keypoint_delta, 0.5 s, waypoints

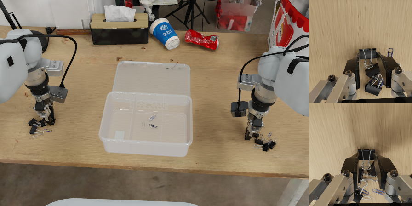R 312 850 610, 0 100 0, 19 0 98, 24. L -329 850 665, 0 100 0, 0 0 -100, 24. Camera 865, 1 75 66, 100 -1 0

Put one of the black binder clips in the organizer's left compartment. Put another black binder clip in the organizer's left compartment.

R500454502503499522494499476 L502455500500499524500499477
